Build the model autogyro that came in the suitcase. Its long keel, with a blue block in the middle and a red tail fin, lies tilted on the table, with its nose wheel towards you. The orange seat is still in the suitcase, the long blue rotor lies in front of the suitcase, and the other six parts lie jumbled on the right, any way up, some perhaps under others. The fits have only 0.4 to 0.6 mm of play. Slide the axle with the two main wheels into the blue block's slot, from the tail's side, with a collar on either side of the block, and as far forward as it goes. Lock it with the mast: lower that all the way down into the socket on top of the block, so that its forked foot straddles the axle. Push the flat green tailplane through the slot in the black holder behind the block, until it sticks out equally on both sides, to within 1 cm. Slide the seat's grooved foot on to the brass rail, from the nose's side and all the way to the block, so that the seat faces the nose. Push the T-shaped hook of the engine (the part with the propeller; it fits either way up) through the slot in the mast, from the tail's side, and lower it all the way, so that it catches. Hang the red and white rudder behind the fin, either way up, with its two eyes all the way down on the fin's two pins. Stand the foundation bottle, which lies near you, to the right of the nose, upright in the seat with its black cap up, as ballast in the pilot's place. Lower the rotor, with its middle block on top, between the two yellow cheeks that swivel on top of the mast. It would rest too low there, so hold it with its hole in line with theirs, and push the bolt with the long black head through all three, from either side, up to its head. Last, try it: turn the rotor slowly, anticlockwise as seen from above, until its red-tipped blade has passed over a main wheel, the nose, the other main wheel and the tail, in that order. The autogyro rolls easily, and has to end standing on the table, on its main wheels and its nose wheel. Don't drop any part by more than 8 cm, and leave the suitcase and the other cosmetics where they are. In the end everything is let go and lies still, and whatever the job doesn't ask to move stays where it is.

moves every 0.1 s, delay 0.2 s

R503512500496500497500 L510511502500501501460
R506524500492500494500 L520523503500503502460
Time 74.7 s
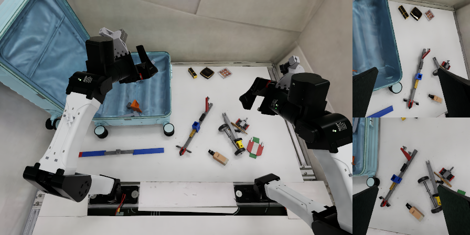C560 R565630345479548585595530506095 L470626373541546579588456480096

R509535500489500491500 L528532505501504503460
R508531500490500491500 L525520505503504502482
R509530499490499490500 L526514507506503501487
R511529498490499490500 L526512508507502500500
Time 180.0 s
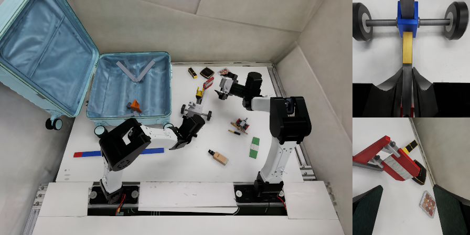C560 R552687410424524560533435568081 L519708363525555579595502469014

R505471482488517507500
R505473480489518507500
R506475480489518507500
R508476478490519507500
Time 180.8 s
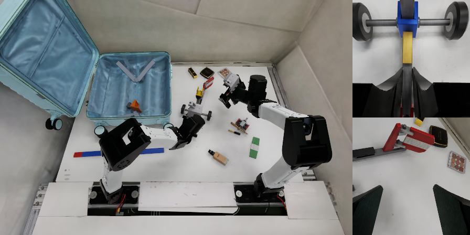C560 R557684391443544569564471571081 L519708363525555579595502469014

R511485472491521506500
R513486470492522506500
R514488470493522506500
R514490469494523505500
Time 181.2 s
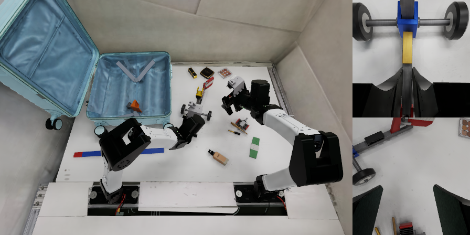C560 R561684379455555570578486561081 L519708363525555579595502469014

R514491470494523505500
R510489483498517503500
R511490484499517503500
R512492482499518503500
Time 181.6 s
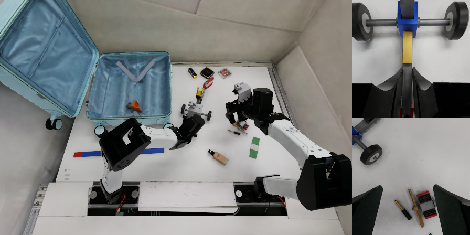C560 R565686366466563570588496546081 L519708363525555579595502469014

R510492486501515502500
R511490483502516502500
R513491483502518502500
R511493486502516501500
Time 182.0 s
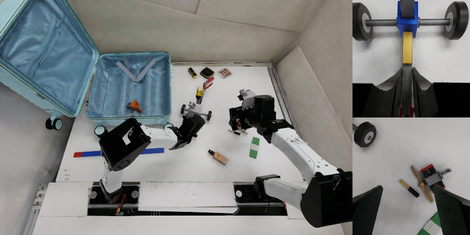C560 R570688356477570568595502530081 L519708363525556579595502469014

R513494484502517501500
R514496483502518501500
R513496486503516500500
R515497483503518500500
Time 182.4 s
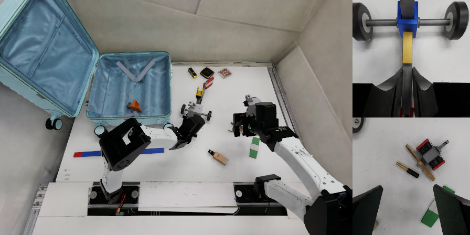C560 R573691347487574566599504516081 L519708363525556579595502469014

R517497483503519500500
R516498486504518499500
R518499484504518499500
R517500486504518498500
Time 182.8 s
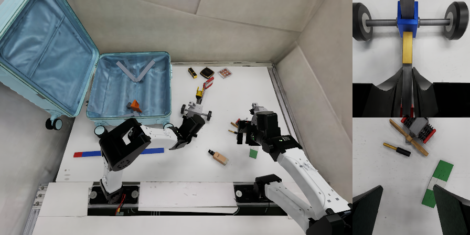C560 R579694335500579562600504496081 L519708363525556579595502469014

R517501486504517498500
R512497495506513498500
R511495499506511498500
R510494503507510498500
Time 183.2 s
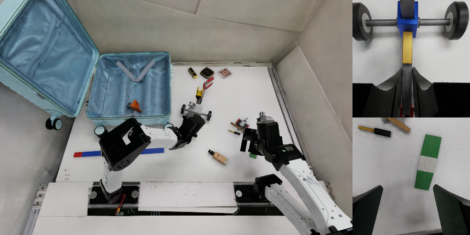C560 R583698326510581558598502480081 L519708363525556579595502469014

R510494504507509498500
R509494505508508497500
R507493507508507498500
R506492508508506498500
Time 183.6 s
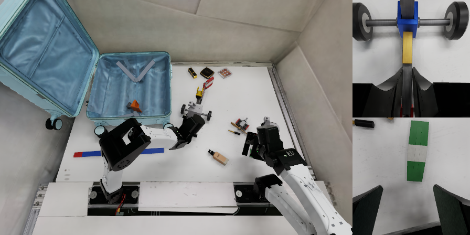C560 R586699322515582556596501473081 L519708363525556579595502469014

R506492509508505498500
R506491510509505498500
R505492510508505497500
R504490512509503498500
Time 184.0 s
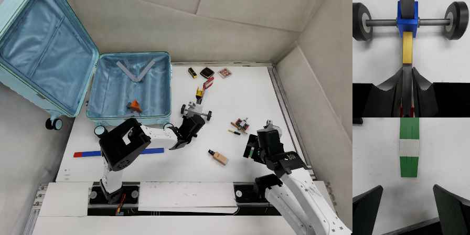C560 R588700319519581555594500467081 L519708363525556579595502469014

R502490514508502498500
R502489516509501498500
R501488518509501498500
R501488518509500498500
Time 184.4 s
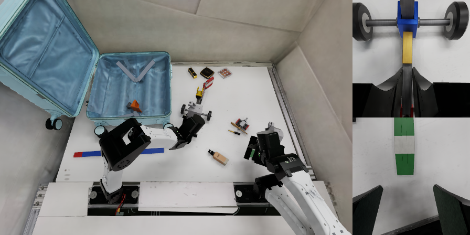C560 R589701318521581554593500464081 L519708363525556579595502469014

R500488518509500498500
R499488518508500499500
R499489517508499499500
R498490514507500500500
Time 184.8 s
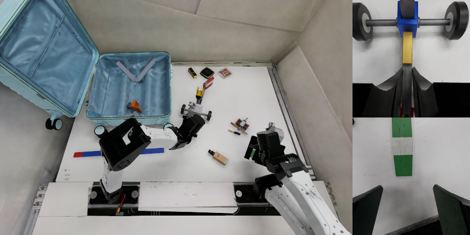C560 R589701319523580555593499463081 L519708363525556579595502469014

R498491511506500501500
R498493507504499501500
R499495504
R499496502
